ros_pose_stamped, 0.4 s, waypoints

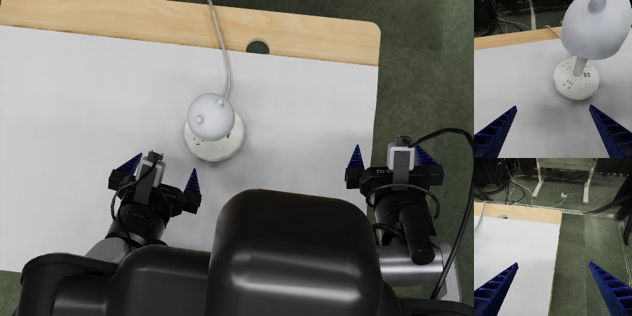R 346 -218 179, 80 13 -58, 16 -99 1, 103. L 274 182 132, 80 -13 -59, -16 -99 0, 103. Camera 50 21 1586, 17 2 -99, 12 -99 0
right_pose: {position: {x: 0.3464, y: -0.2178, z: 0.1786}, orientation: {x: -0.886, y: -0.073, z: -0.457, w: 0.033}}
right_gripper: {position: 0.1034}
left_pose: {position: {x: 0.2736, y: 0.1820, z: 0.1318}, orientation: {x: 0.889, y: -0.073, z: 0.451, w: 0.036}}
left_gripper: {position: 0.1034}

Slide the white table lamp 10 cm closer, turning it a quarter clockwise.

right_pose: {position: {x: 0.3448, y: -0.2148, z: 0.1777}, orientation: {x: -0.885, y: -0.080, z: -0.456, w: 0.037}}
left_pose: {position: {x: 0.2951, y: 0.1216, z: 0.1358}, orientation: {x: 0.871, y: -0.089, z: 0.480, w: 0.049}}
